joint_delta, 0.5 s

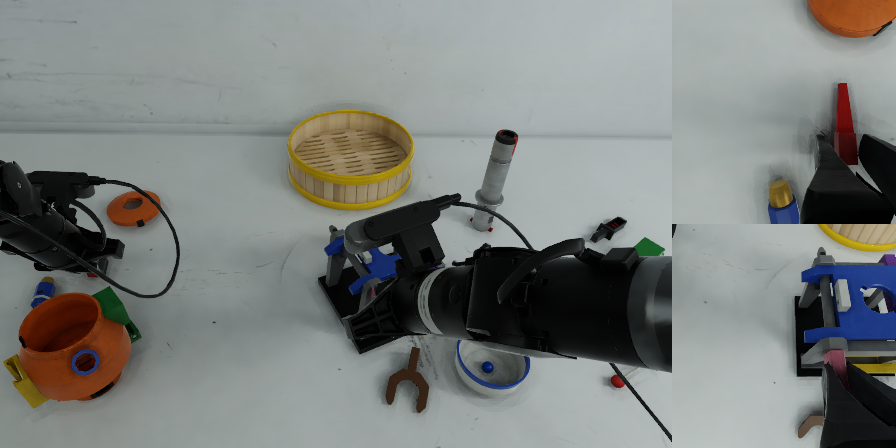R joints 42 98 -55 -47 17 59, 345 -43 101, 59 27 -76, 43 -90 1, 12. L joints 9 119 -77 -12 27 20, 474 355 19, 42 -1 -91, -3 -100 -1, 30. Camera 14 19 515, 74 -1 -67, 0 -100 1

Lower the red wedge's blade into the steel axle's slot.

R500500500500500500496 L499500500498500500471
